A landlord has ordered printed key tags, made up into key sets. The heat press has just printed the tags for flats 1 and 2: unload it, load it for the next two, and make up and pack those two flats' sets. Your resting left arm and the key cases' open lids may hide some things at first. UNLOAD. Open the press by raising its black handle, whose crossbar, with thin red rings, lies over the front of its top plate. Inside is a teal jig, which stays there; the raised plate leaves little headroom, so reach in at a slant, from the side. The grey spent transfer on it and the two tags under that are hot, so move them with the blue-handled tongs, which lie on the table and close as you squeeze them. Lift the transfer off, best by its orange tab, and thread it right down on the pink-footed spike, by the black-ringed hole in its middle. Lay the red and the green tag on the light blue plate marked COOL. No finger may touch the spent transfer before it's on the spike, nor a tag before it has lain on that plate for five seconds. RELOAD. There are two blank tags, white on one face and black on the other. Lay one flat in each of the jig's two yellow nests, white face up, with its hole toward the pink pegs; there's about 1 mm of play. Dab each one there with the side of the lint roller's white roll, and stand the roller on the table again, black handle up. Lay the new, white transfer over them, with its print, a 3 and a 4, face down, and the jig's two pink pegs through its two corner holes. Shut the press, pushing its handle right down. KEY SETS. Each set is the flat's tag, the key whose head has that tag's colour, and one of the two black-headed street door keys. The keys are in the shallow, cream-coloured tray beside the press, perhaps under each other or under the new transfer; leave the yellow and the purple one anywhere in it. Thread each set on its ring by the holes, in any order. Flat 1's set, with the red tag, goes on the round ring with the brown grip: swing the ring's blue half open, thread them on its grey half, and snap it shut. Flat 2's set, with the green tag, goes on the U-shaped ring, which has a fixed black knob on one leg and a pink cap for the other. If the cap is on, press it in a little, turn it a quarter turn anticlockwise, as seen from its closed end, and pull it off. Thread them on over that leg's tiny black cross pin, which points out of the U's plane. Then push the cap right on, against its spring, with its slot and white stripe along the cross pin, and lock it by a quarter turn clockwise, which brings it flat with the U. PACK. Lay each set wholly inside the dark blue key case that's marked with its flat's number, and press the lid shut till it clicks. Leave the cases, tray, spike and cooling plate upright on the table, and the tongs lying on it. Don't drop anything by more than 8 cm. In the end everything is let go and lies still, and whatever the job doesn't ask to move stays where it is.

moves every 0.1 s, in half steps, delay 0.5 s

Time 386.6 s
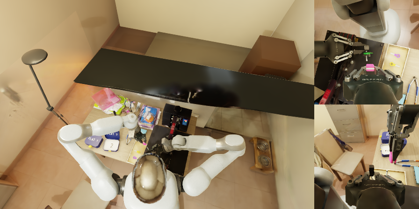C556 R480803339422563494506516599014e620720326 L479793354528594483404529504024e385685327

L506510494
L504506496e492516504
Le492514500
hold
hold
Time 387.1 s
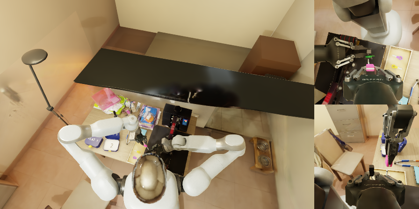C556 R480803339422563494506516599014e620720326 L480794352529594482405530504024e384689328

hold
L498504502502498496490
L500508502502498494490
L502510498
L502512498
